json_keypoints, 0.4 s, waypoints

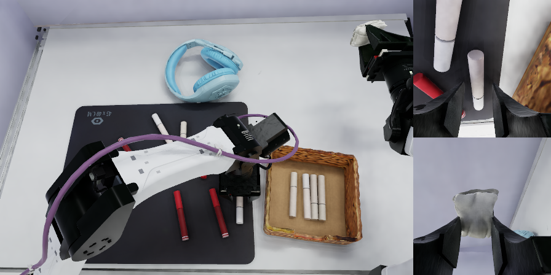R 503 -327 217, 100 1 -7, -7 0 -100, 37. L 218 -58 18, 8 -7 -99, -4 -100 7, 34. Camera 10 -17 737, 44 5 -89, 2 -100 -4
{"right": {"points": [383.5, -328.2, 225.1, 505.1, -327.5, 245.8, 501.4, -327.4, 188.7]}, "left": {"points": [208.5, -49.4, 137.4, 217.0, -84.9, 19.9, 219.1, -31.3, 16.2]}}

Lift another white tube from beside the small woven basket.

{"right": {"points": [383.8, -328.2, 224.8, 504.2, -327.6, 227.0, 502.9, -327.4, 207.1]}, "left": {"points": [209.1, -51.3, 137.5, 218.3, -84.5, 19.9, 220.0, -35.1, 16.5]}}
